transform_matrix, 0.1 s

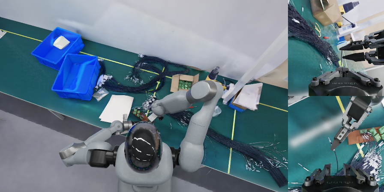R 345 -88 148, 17 0 -99, 70 70 12, 28. L 312 -64 133, 24 -95 -22, -29 -29 91, 2. Camera -119 -12 1398, 46 2 -89, 3 -100 -1
right matrix: -0.694 0.699 0.171 0.345 0.709 0.705 0.000 -0.088 -0.120 0.121 -0.985 0.148; gripper: 0.028
left matrix: 0.926 -0.291 0.239 0.312 0.154 -0.288 -0.945 -0.064 0.344 0.913 -0.222 0.133; gripper: 0.002

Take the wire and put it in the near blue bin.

right matrix: -0.695 0.698 0.170 0.343 0.709 0.706 0.000 -0.089 -0.120 0.120 -0.985 0.161; gripper: 0.030
left matrix: 0.926 -0.291 0.239 0.312 0.154 -0.286 -0.946 -0.064 0.344 0.913 -0.220 0.134; gripper: 0.000
